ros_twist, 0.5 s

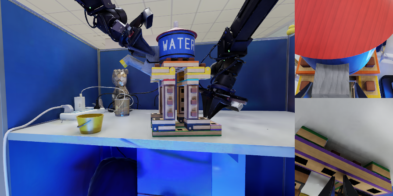R 382 -212 46, -1 43 -90, -86 -46 -21, 9. L 380 -33 243, 2 -82 -57, -100 -2 0, 45. Camera -54 -23 124, 100 1 -4, 1 -100 -1

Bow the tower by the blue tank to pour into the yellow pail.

right_twist: {linear: {x: -0.003, y: -0.020, z: 0.056}, angular: {x: -0.01, y: 0.01, z: 0.00}}
right_gripper: {position: 0.009}
left_twist: {linear: {x: -0.005, y: 0.071, z: 0.046}, angular: {x: 0.00, y: 0.00, z: 0.00}}
left_gripper: {position: 0.045}
